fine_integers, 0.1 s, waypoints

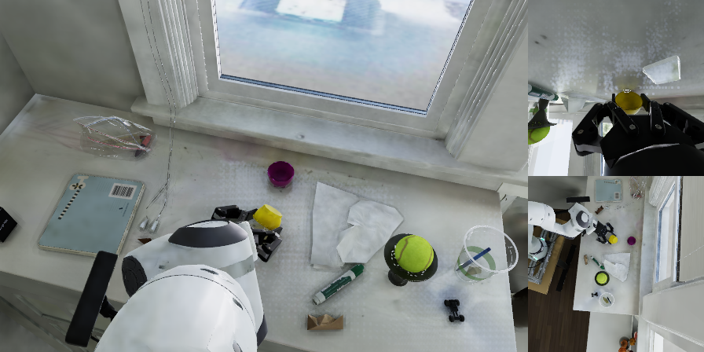R 517 186 22, 78 -20 -59, 25 97 0, 59. Camera 124 8 761, 54 25 -80, 44 -90 1
51716,18551,2232,2791,21906,-1395,5935

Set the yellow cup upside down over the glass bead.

50301,18427,-539,2822,22446,-1413,1907
